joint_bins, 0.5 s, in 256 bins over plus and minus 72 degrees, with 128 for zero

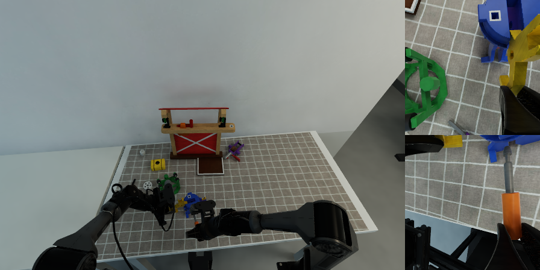R joints 71 98 -53 -7 26 67, 141 41 74, 17 33 -93, 23 -93 -29, 16. L joints -10 80 -38 -38 46 85, 236 153 75, 12 -47 -87, -97 -25 0, 12. Camera -101 43 889, 67 -4 -75, -6 -100 0

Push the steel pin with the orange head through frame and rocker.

126 128 129 129 126 125 0 124 132 129 125 123 128 0
